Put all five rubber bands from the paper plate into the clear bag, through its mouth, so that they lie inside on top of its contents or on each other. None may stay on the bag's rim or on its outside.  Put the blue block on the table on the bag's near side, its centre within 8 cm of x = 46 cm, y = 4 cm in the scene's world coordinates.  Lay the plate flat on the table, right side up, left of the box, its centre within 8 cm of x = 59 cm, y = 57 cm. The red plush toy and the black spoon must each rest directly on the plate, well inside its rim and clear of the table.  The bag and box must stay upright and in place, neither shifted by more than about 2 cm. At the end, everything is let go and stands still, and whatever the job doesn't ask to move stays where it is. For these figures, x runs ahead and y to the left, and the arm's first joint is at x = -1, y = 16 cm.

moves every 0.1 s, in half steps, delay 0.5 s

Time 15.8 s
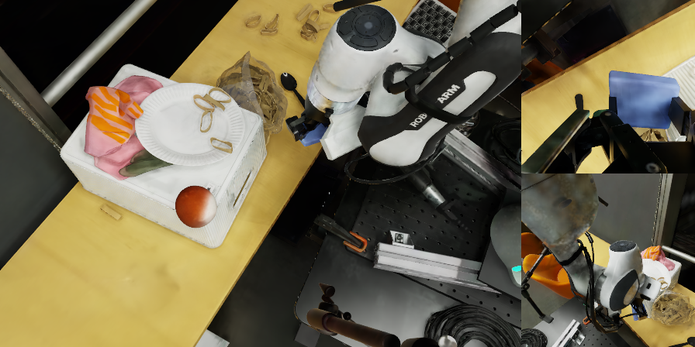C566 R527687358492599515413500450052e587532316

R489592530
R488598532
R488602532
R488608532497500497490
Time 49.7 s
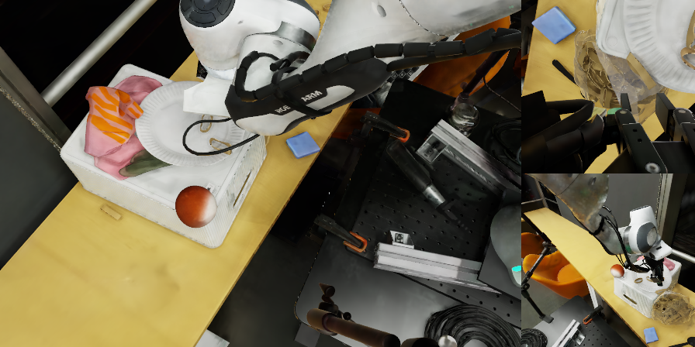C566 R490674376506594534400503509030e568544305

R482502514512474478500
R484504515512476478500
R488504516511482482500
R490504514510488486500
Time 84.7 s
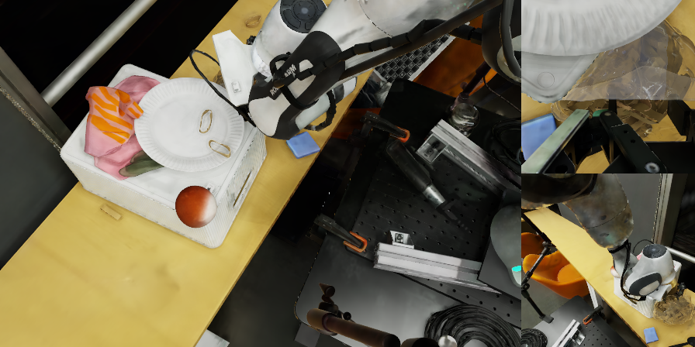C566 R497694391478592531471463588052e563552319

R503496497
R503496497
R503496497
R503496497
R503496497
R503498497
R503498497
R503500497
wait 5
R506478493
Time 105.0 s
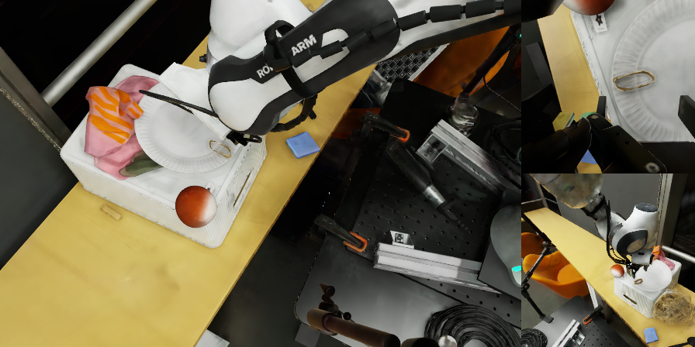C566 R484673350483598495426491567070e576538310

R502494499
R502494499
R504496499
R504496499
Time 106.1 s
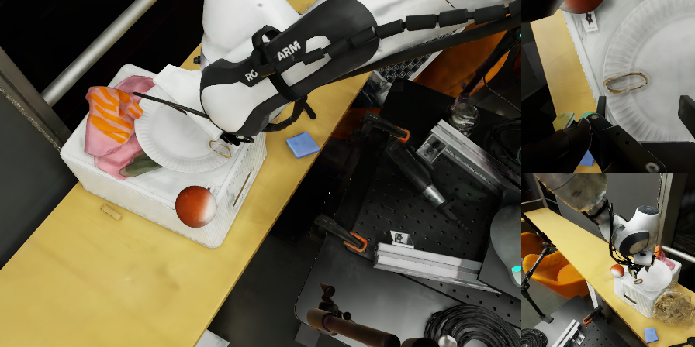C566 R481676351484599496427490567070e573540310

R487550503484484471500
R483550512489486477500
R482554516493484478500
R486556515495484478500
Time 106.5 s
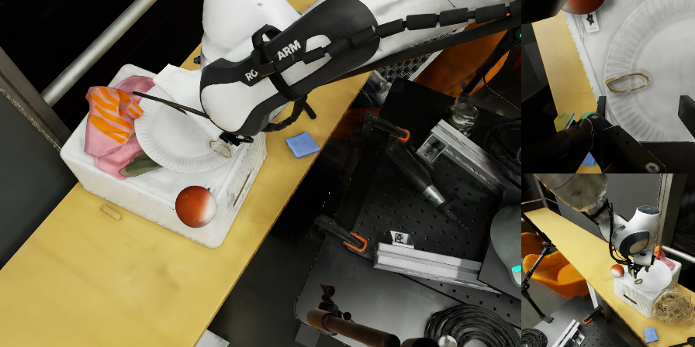C566 R482676351485599495427492568070e573540310

R487554511498484483500
R486552513500488490500
R489548512502490492500
R493536513501490494500
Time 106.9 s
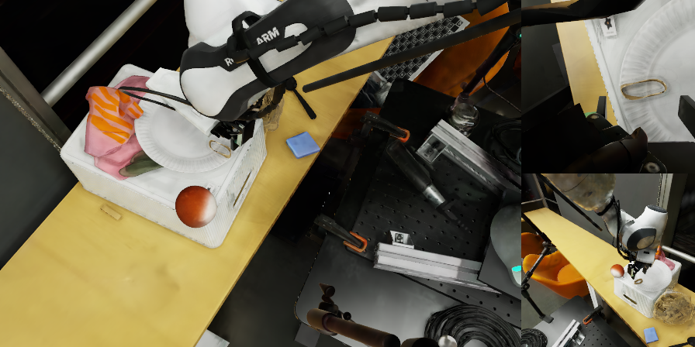C566 R483679348496599485425507566070e569544312

R495532511503490497500
R495530511503490497500
R498532510502492499500
R496536509502492499500
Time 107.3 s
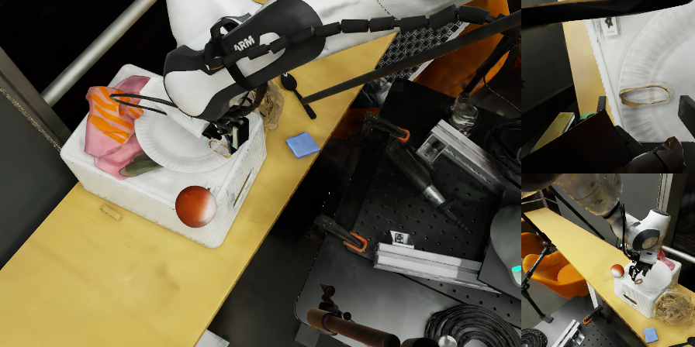C566 R482683348502598482424513563070e565549314

R495534511502492499500
R493528513502492499480
R491524512504492501480
R491520512504492501484
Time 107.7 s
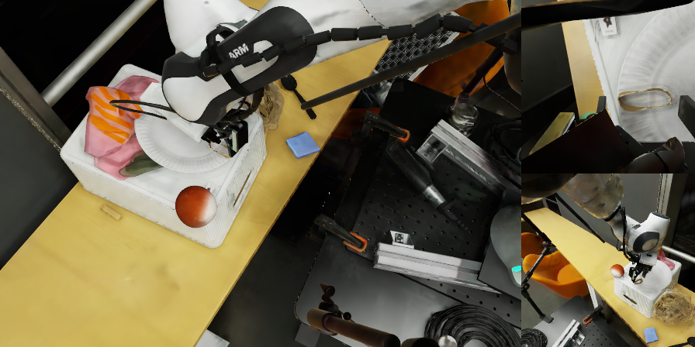C566 R481687348504598482423515563070e563551314

R491520512504492501493
R491520512504494501500
R493518513504494501500
R493514511
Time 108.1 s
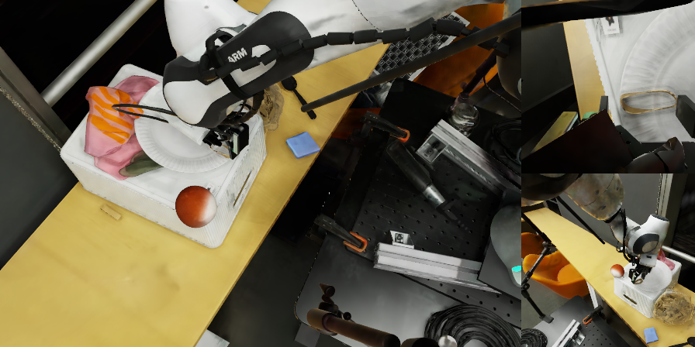C566 R482688348505598481423516562062e562552314

R496510507
R499506504
hold
R502496500
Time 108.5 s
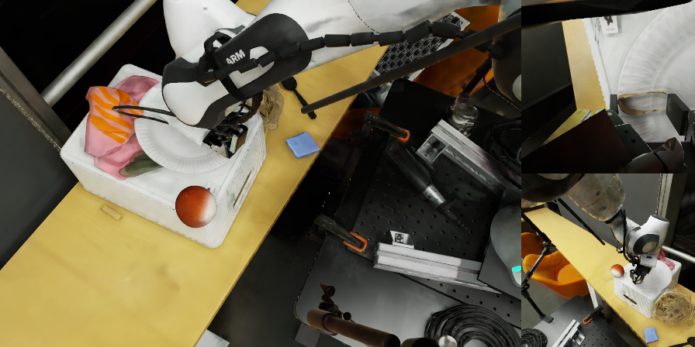C566 R481689348505598482422515561050e561552314

R502496500500500500494
R502496499500502500494
R502496499
R502496499
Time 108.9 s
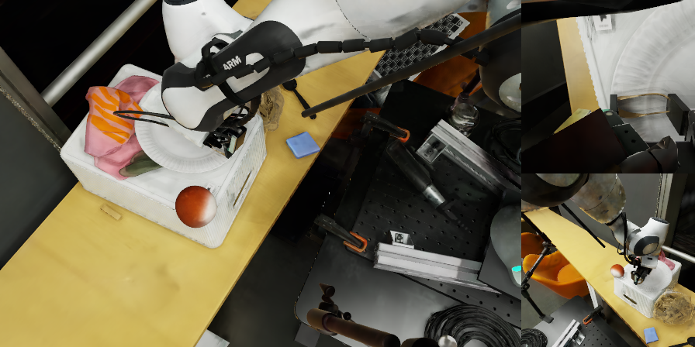C566 R481691349505598483421514560050e560554315

R502496499
R502496499
R502496499
R502496499
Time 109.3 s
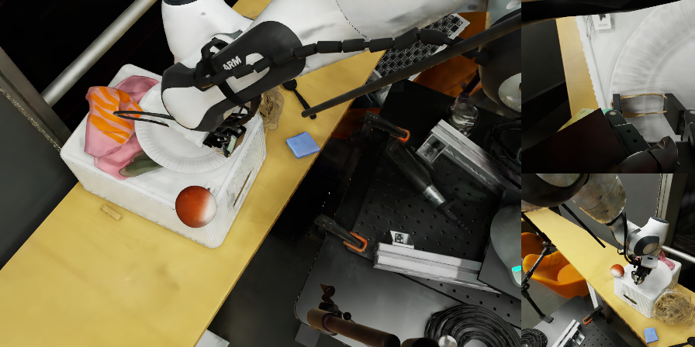C566 R481691349505598483421514560045e560554315

R502496499
R502496499
R503496497500502500484
R503496497500500500484
R503498497500500498484
R503498497
R505500497
R505500497
R505500497
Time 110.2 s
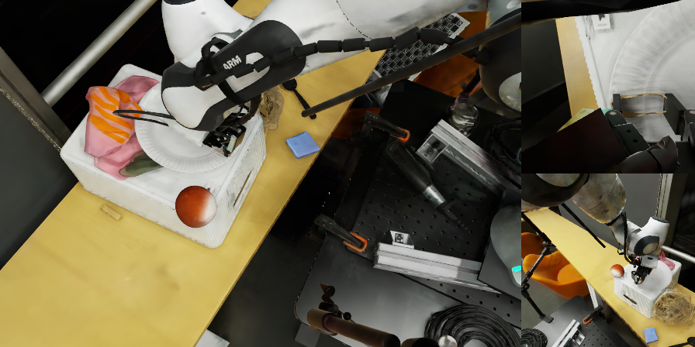C566 R480691350505598483421514560045e560554315

R503500497
hold
hold
hold
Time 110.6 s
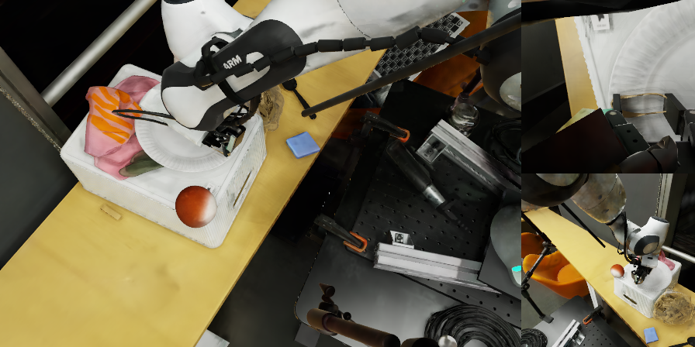C566 R480691350505598483421514560044e560554315

hold
hold
hold
R502468509
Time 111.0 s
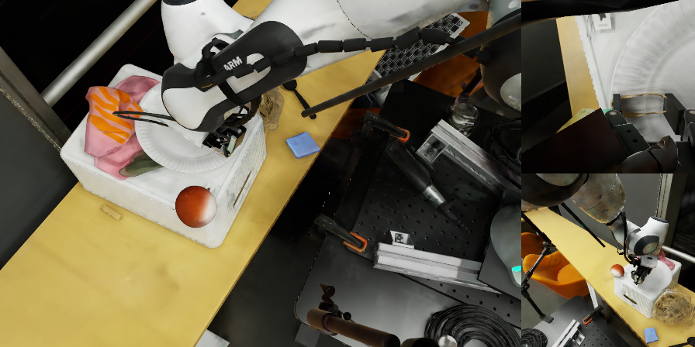C566 R481691349505598484421514560044e560554315

R500438516
R507418531507510506490
R513412540514522512490
R526424545521530515490
R536440548528536521490
R544458554532538522490
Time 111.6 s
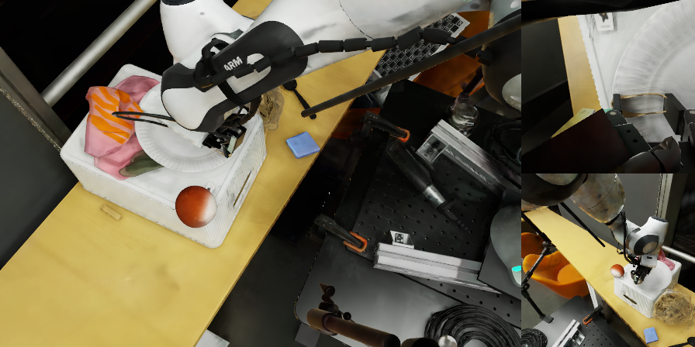C566 R481690349506598483421515560044e561553314

R552468558532540522490
R556480567530538522490
R558488576530538522490
R546492563524528518490
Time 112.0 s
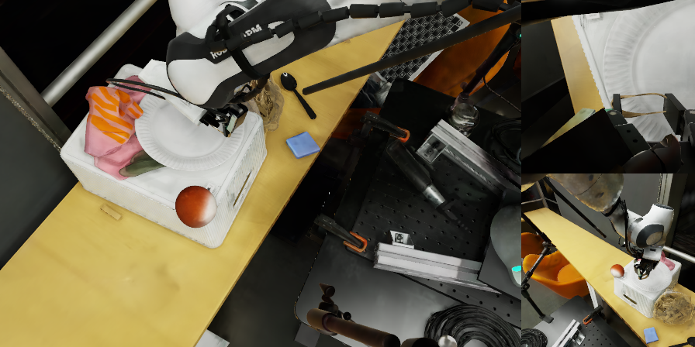C566 R482678356500599490428507569044e567546313

R546496567522528518490
R543496570524528518490
R536494564522524518490
R530498561523522516490
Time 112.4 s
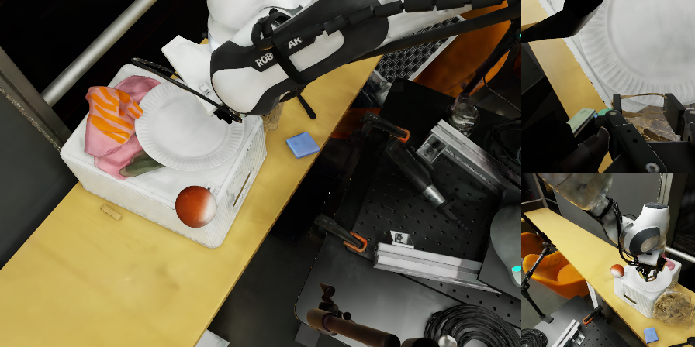C566 R489673365490599506443489581044e574539310

R523502559521522515490
R511514554518516513490
R502526552512510509490
R491538547511506507490
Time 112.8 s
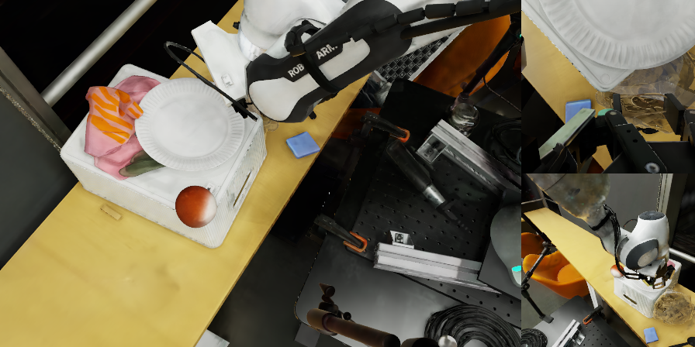C566 R496674374485597517456478587044e576538309

R481546545507504506490
R474550541507502504490
R467552541505500503490
R468538538505500503490
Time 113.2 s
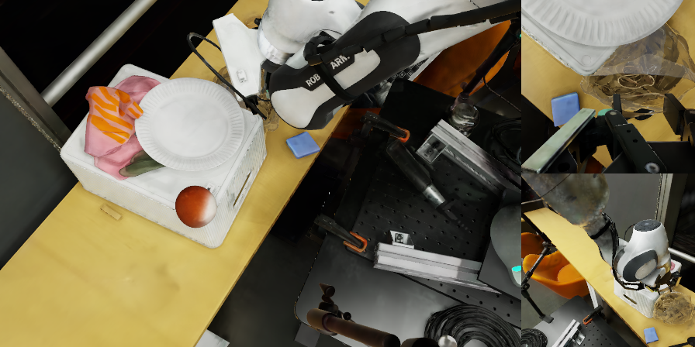C566 R502675381482594527468468589044e576538309

R468536538505498505490
R470534538505498505490
R471534536505498505490
R475526533505498503490
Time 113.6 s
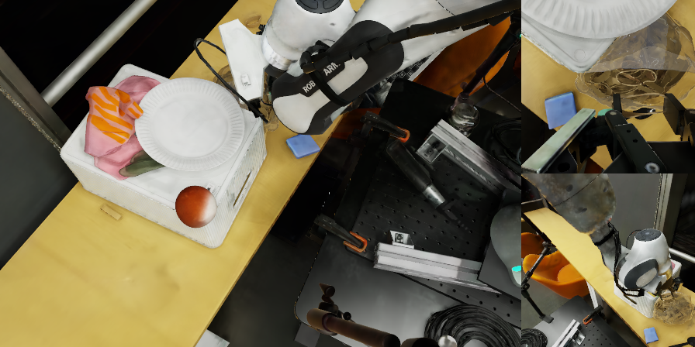C566 R503681384482594529470467589044e572541312

R476524531507498504490
R476522529505498503490
R476524529505496503490
R478526532505496503490
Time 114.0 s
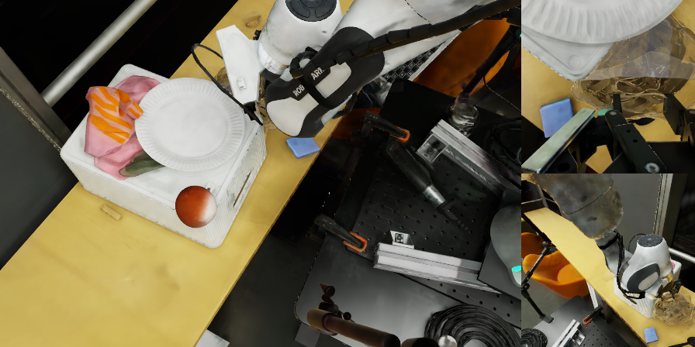C566 R502686385482594529470467590044e569545314

R478526532505498503490
R480522530505498503490
R481518528505498503514
R482514524505498503510
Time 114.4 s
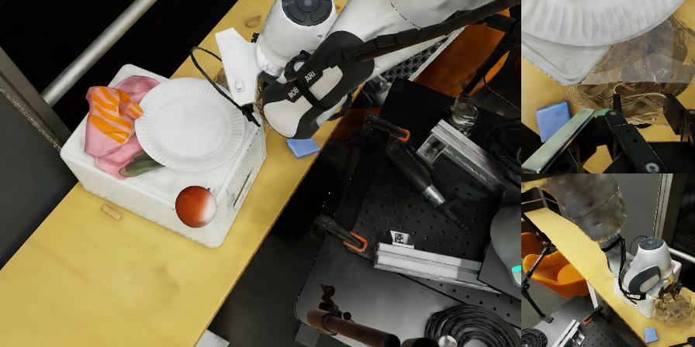C566 R501689386482594529471466590044e567547316

R482510524505498503510
R482508522505498505500
R482508522505498505500
R487508519
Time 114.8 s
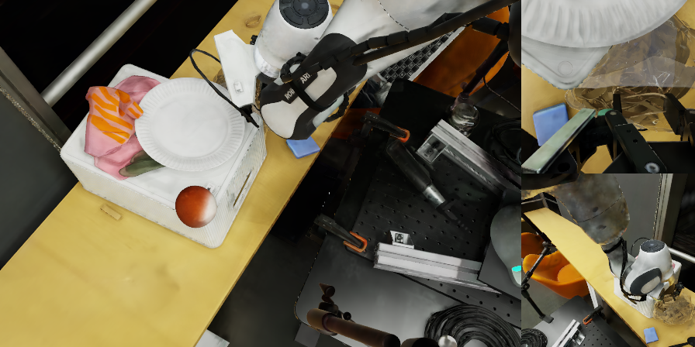C566 R500691387482594529471466589044e565549317

R492508515
R496504507
hold
hold
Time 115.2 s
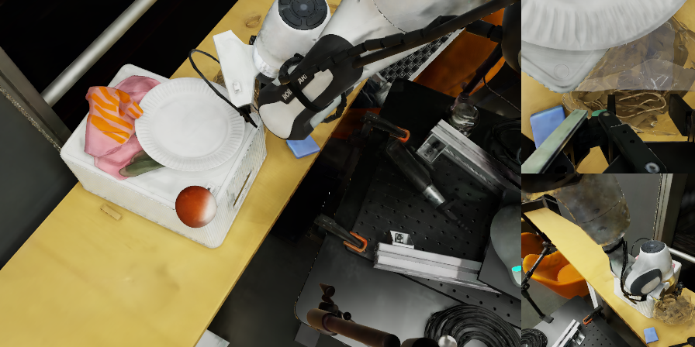C566 R499692388481593530471465589054e564550317

R500496498
R500496498
R502496499
R502496499
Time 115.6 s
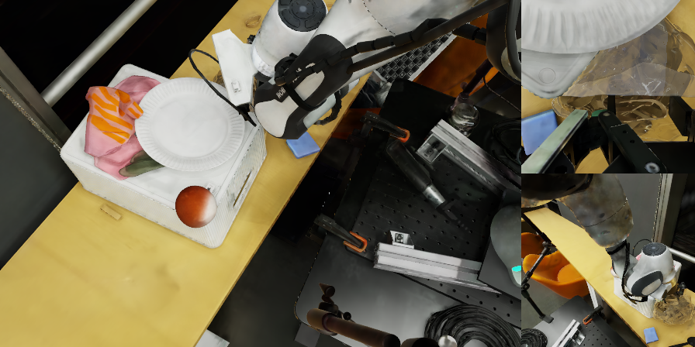C566 R498693391480593531471464588054e563552319

R502498499
R502498499
R502498499
R502498499
R502498499
R503498497
R503498497
R501498496
R503498497
R503498497
R507474489
R513450481
R519426472
R525412465
R529400458
R530390452
R501388469498488501474
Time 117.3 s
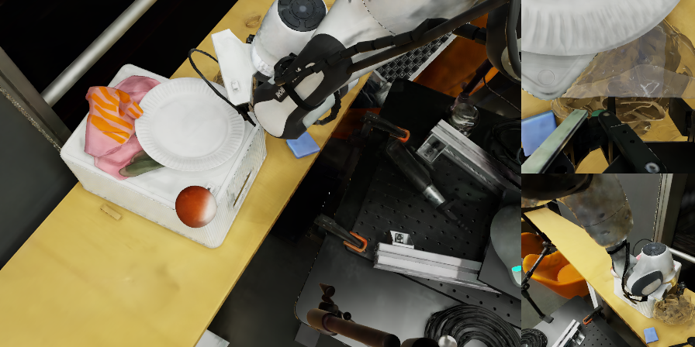C566 R498692391479593532471463588054e564551318

R470388489501476506474
R441396514504464509477
R426400535508456510487
R424414541508458510500
